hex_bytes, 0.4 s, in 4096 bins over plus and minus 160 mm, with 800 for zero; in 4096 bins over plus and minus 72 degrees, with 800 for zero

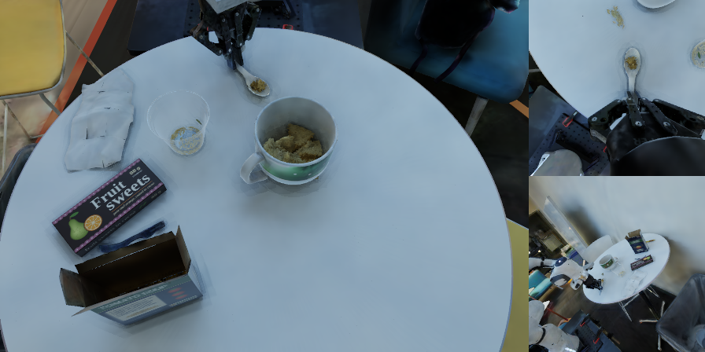R -52 526 509, 14 97 -21, -80 -1 -59, 11. Camera 541, 0 89 46, 100 0 0

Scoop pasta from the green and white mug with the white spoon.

8058007FF800800800FFF
